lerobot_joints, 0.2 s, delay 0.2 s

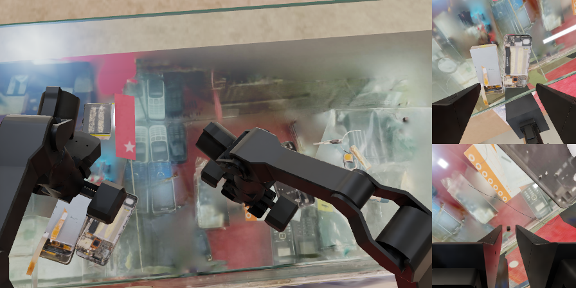R joints 43 120 84 -55 0 84, 279 -39 12, -1 -2 -100, -66 -75 2, 18. L joints -7 93 76 -75 0 21, 274 265 126, -3 1 -100, -47 -88 1, 78. Camera -6 49 920, 42 -4 -91, -9 -100 0
{"right_j1.pos": 42.9, "right_j2.pos": 120.1, "right_j3.pos": 84.4, "right_j4.pos": -55.4, "right_j5.pos": 0.3, "right_j6.pos": 84.0, "right_grip.pos": 21, "left_j1.pos": -7.4, "left_j2.pos": 93.0, "left_j3.pos": 75.8, "left_j4.pos": -74.7, "left_j5.pos": -0.2, "left_j6.pos": 20.7, "left_grip.pos": 91}

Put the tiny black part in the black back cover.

{"right_j1.pos": 42.9, "right_j2.pos": 120.2, "right_j3.pos": 84.5, "right_j4.pos": -55.2, "right_j5.pos": 0.2, "right_j6.pos": 84.0, "right_grip.pos": 1, "left_j1.pos": -7.4, "left_j2.pos": 93.0, "left_j3.pos": 75.8, "left_j4.pos": -74.7, "left_j5.pos": -0.2, "left_j6.pos": 20.7, "left_grip.pos": 90}
